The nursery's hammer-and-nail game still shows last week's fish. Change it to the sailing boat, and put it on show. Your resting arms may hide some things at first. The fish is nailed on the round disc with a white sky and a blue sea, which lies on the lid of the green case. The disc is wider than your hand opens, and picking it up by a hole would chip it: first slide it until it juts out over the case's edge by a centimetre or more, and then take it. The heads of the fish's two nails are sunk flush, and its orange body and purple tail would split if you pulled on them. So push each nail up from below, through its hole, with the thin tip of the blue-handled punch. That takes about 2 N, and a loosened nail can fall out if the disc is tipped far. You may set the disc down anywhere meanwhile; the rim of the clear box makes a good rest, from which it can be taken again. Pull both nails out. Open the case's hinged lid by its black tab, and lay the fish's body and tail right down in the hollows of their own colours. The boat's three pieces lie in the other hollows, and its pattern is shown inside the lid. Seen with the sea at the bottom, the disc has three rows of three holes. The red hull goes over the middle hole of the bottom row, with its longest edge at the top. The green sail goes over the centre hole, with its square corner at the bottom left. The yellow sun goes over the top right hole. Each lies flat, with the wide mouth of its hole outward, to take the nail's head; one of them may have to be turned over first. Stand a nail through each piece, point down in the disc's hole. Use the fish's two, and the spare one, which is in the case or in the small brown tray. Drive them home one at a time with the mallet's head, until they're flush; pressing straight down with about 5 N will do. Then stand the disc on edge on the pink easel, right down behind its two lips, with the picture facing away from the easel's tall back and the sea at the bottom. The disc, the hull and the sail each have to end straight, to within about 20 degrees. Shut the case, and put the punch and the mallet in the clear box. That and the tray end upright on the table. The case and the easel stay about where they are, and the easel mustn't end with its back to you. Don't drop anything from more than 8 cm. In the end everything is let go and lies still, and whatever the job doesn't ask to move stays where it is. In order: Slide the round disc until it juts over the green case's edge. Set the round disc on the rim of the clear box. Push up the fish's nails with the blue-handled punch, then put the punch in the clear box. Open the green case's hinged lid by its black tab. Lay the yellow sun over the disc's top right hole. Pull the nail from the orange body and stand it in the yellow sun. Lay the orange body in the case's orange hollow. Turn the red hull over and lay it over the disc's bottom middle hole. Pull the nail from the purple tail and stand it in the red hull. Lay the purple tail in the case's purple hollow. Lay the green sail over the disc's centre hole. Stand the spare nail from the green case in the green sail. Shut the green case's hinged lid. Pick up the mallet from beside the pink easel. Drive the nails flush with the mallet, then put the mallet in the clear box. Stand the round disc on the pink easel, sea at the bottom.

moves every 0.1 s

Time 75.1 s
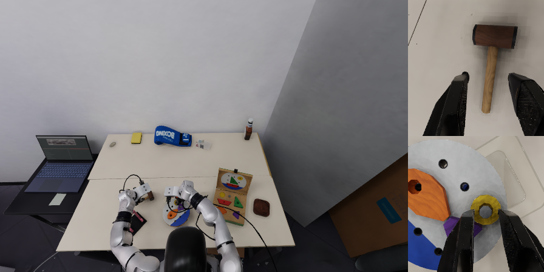C547 R465733349460592499501501600023e508683314 L414739360511590542556530422036e419695295

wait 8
R500497501
R500493502
R501488501501499500500
R501484501
